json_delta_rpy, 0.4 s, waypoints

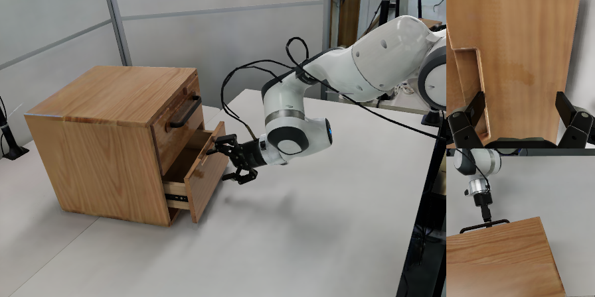R 738 -4 104, 87 27 -41, -40 -12 -91, 88. Camera 128 733 765, 52 -67 -53, -82 -56 -9

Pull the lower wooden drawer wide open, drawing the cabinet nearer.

{"arm": {"position": {"x": -45.4, "y": -12.6, "z": -14.4}, "rotation": {"roll": -2.0, "pitch": 6.8, "yaw": -0.5}}}
